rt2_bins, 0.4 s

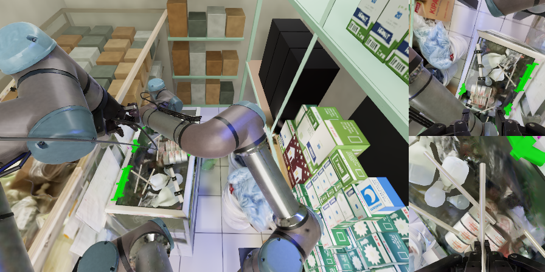R 677 171 51, 1 1 -100, 66 75 1, 6. L 279 171 483, 37 -13 -92, -24 94 -24, 36. Camera -110 -31 894, 66 -2 -75, -2 -100 1

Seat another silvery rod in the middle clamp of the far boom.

0 155 80 127 128 129 34 255 128 128 128 128 128 128 150
